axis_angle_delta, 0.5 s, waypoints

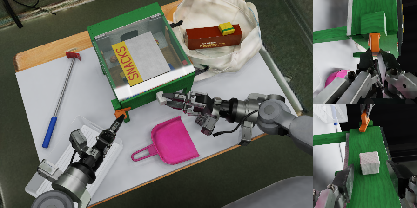R 436 -112 137, 53 85 0, 0 0 100, 48. L 428 21 140, 63 -73 -27, 1 -34 94, 10. Camera 107 48 979, 36 -14 -92, -37 -93 0

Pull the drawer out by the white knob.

right position: 0.7 1.1 0.0; rotation: 0.93 0.33 -0.19 0.3; gripper: 4.8
left position: 0.0 -0.1 0.1; rotation: 0.88 0.15 -0.45 9.1; gripper: 0.4
